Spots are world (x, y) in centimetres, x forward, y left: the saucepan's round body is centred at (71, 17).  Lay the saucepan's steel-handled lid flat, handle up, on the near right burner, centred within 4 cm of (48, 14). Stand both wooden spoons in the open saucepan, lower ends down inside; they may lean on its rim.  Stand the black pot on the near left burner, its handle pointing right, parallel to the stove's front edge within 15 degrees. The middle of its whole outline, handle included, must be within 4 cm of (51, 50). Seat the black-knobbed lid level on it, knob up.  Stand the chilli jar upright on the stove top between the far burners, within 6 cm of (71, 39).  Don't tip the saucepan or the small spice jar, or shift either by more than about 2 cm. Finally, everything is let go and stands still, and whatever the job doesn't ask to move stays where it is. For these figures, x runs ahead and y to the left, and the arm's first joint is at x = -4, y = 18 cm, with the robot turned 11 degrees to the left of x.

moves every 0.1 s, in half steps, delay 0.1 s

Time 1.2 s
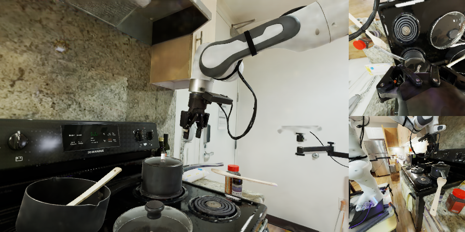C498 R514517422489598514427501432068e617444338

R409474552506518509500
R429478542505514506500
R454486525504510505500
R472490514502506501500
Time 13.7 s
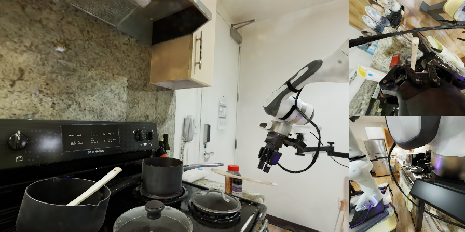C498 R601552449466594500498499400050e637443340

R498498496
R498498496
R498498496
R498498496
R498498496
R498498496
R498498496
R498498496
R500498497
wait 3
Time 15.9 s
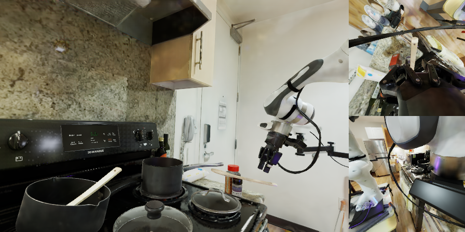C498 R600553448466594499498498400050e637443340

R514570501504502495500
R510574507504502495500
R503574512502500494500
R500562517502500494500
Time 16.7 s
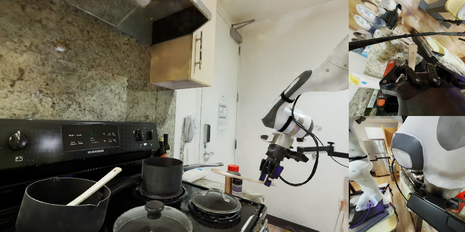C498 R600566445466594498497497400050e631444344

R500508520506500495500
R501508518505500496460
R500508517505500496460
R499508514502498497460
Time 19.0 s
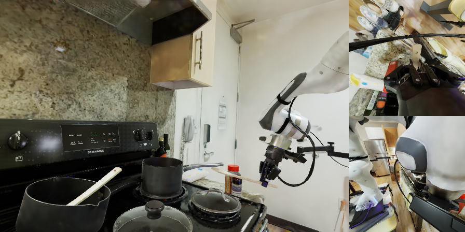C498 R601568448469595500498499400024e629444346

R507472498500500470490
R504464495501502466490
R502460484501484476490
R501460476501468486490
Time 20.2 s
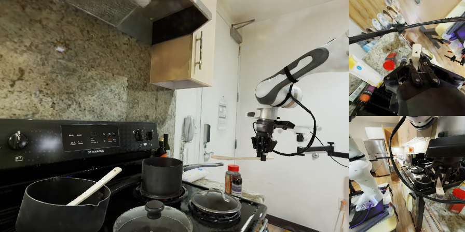C498 R591535446492600500522502403024e637442337

R325444524513508480490
R328452533513510480490
R330458540514510478490
R329462545515512476490
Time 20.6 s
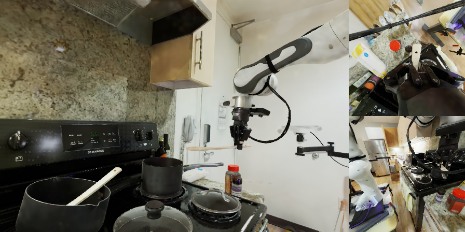C498 R565526447499600506520506402024e626444340

R327480541522508464490
R325498537529502454490
R343528530536498445490
R360552523539494442490
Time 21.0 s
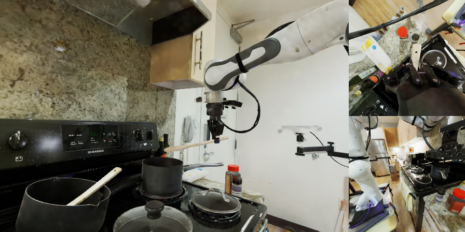C498 R541523449518597518521515403024e607450345

R393562520533494450490
R416560519526496459490
R434552518516500469490
R442544517510502477490
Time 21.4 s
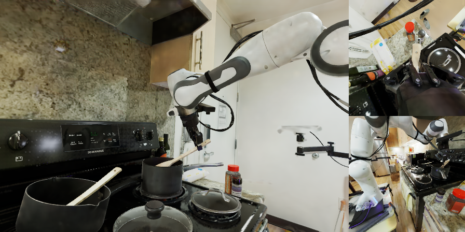C498 R526533449539586533530522407024e589460347

R452536514506502485490
R457534510504502488490
R471528508503502492490
R482522507
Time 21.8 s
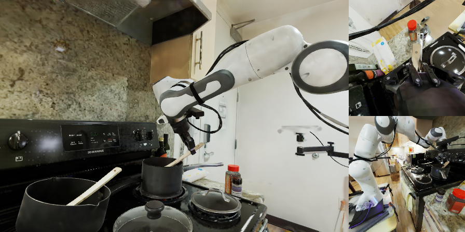C498 R520536450545582535531522408024e581467348

R490516507
R494514505
R496512505500502500527
R496512505500502500527
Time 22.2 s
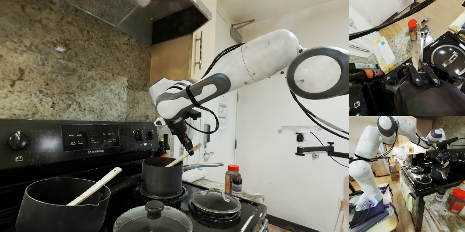C498 R519537450546582535531522408024e579469349

R496512505500502500527
R498510503499500502517
R498506503499500502508
hold
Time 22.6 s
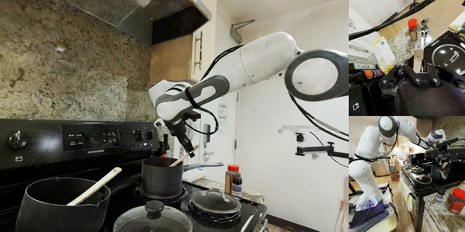C498 R519538451546582534531522407050e579469350

hold
hold
hold
hold
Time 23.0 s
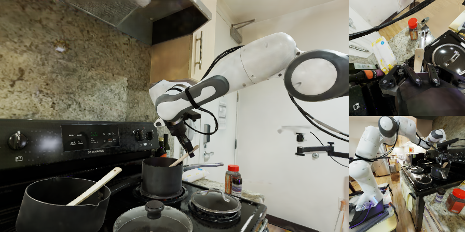C498 R519538451545582535531522407050e579470350

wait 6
R494482491
R488462483
R465444466495494504505
R446432449492486507505
R412450424478466519505
R385472404466448529500
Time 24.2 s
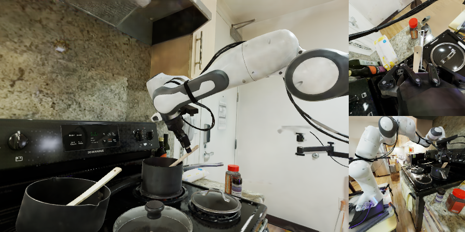C498 R513532448542584536533522408055e579469349

R370494393456436535500
R365504394456430539500
R367516398454430541500
R368522399457430540500
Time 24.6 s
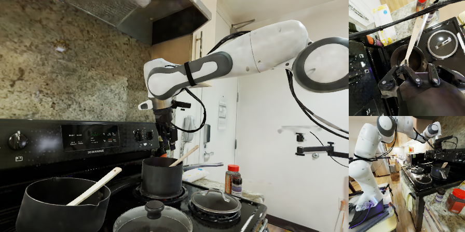C498 R490530431514596526559513420055e581466348

R370528400458432539500
R368530399460434537500
R374530405464440535500
R376532419468446533500
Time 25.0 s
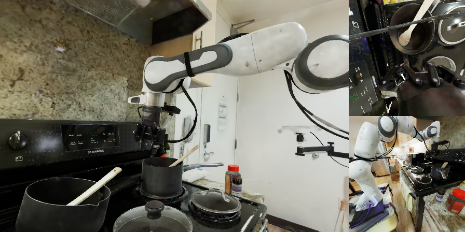C498 R471533414491599505580511441055e581468350

R387530438473454530495
R399528452478460526495
R418522469484470521500
R436516479487476518500
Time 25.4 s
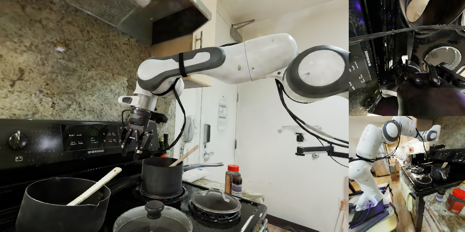C498 R458537404480597490589514456050e578473353

R454510491493484512500
R470506497496490509500
R480504500495494506500
R486502499496494505500
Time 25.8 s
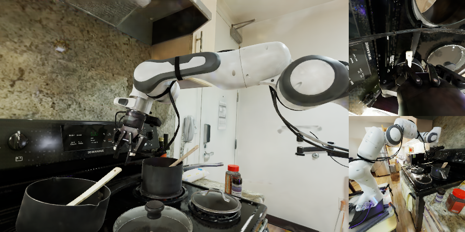C498 R454537403477596487590516459050e576476355

R488504499496494505500
R488506499496494505500
R491506498496496502500
R494506501
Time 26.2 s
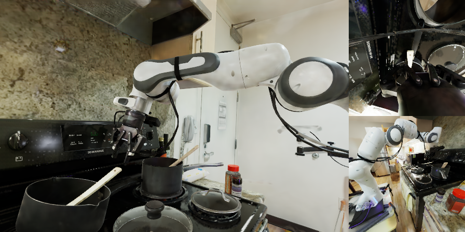C498 R453537403475596486590517461050e575477355

hold
hold
R502498497
R504496498
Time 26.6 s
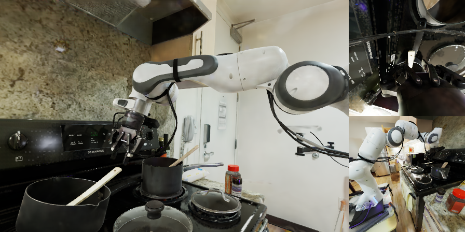C498 R452538403475596485591517461050e574479356

R504496498
hold
hold
hold
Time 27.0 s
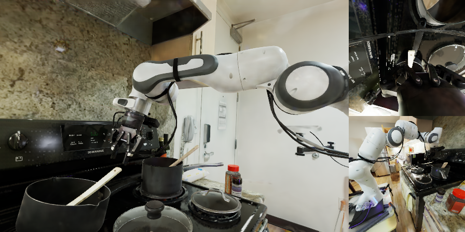C498 R452538403475596485591517461050e574479356

R492520497507500498500
R482538497511500496500
R474560495516500495500
R467576498520502493500
R463578502518504496500
R468572506514504498500
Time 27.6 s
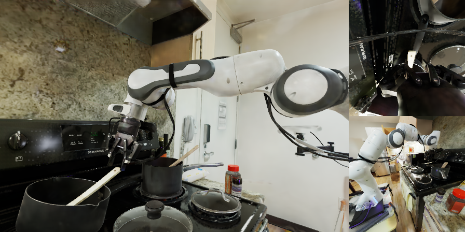C498 R449547400479597488592516464050e572482355

R473554512513506500500
R480540517512506501500
R485520516510506500500
R488508513510506500500
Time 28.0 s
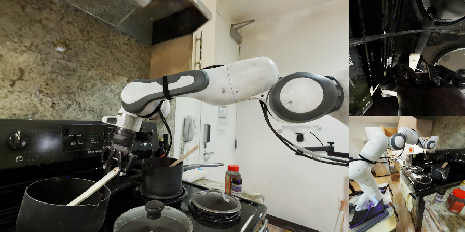C498 R447555400479597489592516464050e570485355

R489502512510504500500
R489500512510504500500
R490502510510504500460
R492504511510504500460
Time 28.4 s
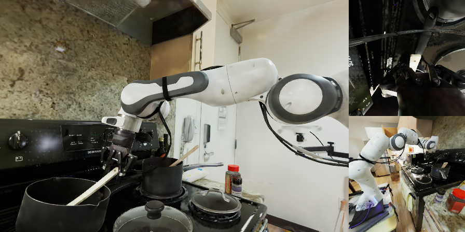C498 R447554401479597490592516464047e569486355

R491504508507504500460
R494504505504504501464
R496502505503502500473
R499502504502502501474
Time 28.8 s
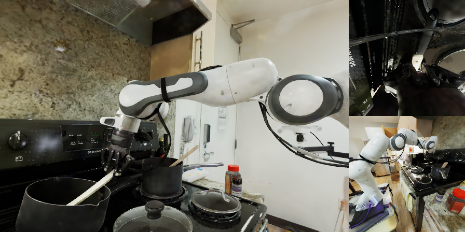C498 R446555401479598493591517463026e569486354

R499502504500500500474
hold
hold
hold
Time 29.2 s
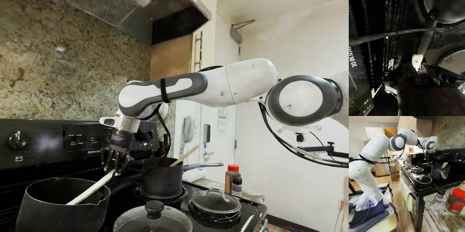C498 R446555402479597494591518463026e569486354

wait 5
R504500498
R504500498
R504500498
hold
hold
hold
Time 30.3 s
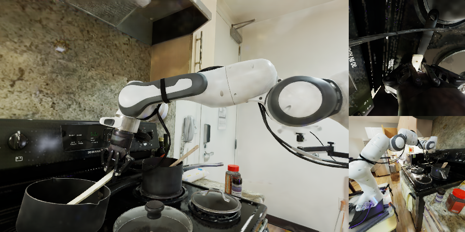C498 R446555402479598494591517463026e568487354

hold
R508480503
R516462509
R525438516
R534416521
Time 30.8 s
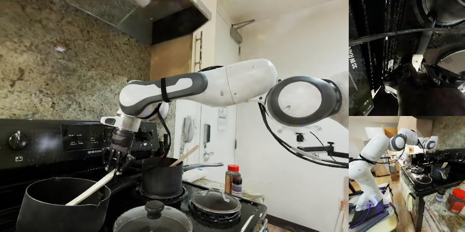C498 R447553403480598493591516462026e569486355

R554408535499504502490
R571408546497510500490
R592420564496516499490
R611432575493520500490
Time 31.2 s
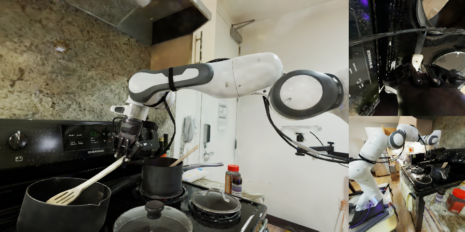C498 R455541412479598494589517458025e574481357

R621440578491524498476
R628442576488526499476
R633444562487528498476
R636444552487528498490
